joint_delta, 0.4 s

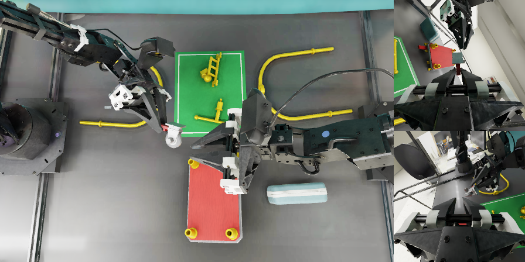R joints 10 4 37 26 -24 -3, -55 26 184, 1 94 -33, 95 -11 -29, 14. L joints 34 21 42 -90 88 94, 2 103 146, -81 -58 -2, -31 40 86, 11. Camera -134 3 680, 23 5 -97, 2 -100 -4

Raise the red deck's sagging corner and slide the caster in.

R460507449385749640511 L487548366609513564489
